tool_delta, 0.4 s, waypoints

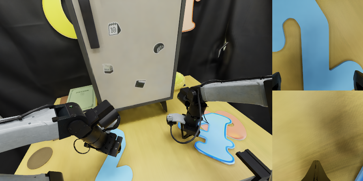R 192 505 342, -19 98 -9, 26 14 96, 0. L -140 448 272, 13 95 28, 94 -3 -34, 87. Camera 550, -4 56 83, 100 7 0

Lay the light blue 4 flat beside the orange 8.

R498501470497502512540 L500500500500500500501
